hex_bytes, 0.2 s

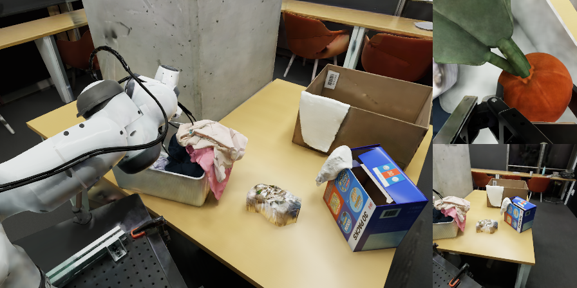R -279 769 975, -33 94 -9, -59 -13 80, 70. Camera 870, 0 62 78, 100 0 0

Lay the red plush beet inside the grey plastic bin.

7C87E18E57FF80B802A8C
